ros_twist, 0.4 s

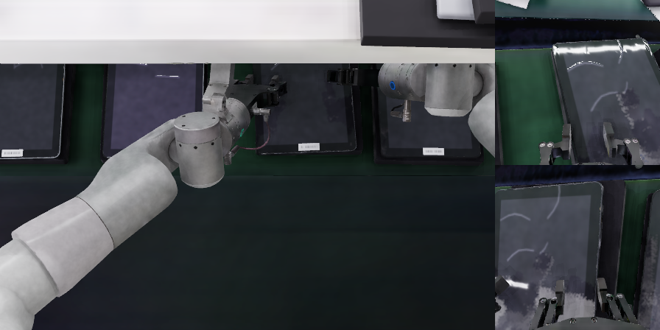R 612 -111 61, 41 39 -82, 13 -92 -37, 36. L 604 23 58, 67 -33 -66, -19 -94 28, 36. Camera 132 53 1098, 31 -1 -95, -2 -100 0

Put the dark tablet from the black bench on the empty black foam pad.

right_twist: {linear: {x: 0.020, y: -0.017, z: -0.030}, angular: {x: 0.00, y: -0.01, z: 0.03}}
right_gripper: {position: 0.035}
left_twist: {linear: {x: 0.020, y: -0.016, z: -0.031}, angular: {x: 0.00, y: 0.00, z: 0.00}}
left_gripper: {position: 0.034}
